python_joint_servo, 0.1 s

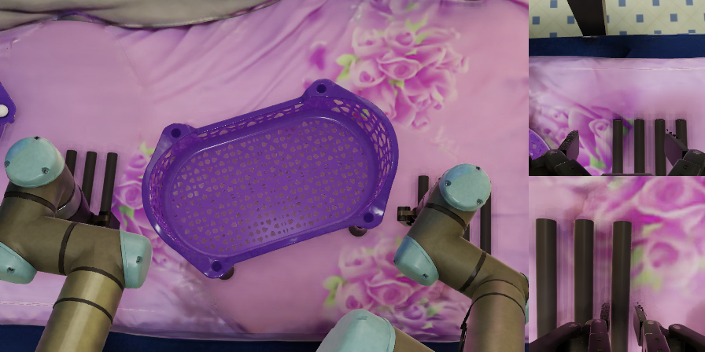R joints 62 -78 130 -143 -90 -28, 438 -317 33, 0 0 -100, 0 100 0, 27. L joints 83 -99 126 -107 -92 -6, 345 316 157, -17 0 -99, 0 100 0, 88. Camera 150 -24 1433, 25 2 -97, 7 -100 0
right.servo_j([1.074, -1.366, 2.274, -2.493, -1.578, -0.486])
right.gripper.move(0.027)
left.servo_j([1.454, -1.736, 2.202, -1.875, -1.601, -0.108])
left.gripper.move(0.088)

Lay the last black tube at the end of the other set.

right.servo_j([1.073, -1.489, 2.216, -2.313, -1.578, -0.487])
right.gripper.move(0.032)
left.gripper.move(0.087)
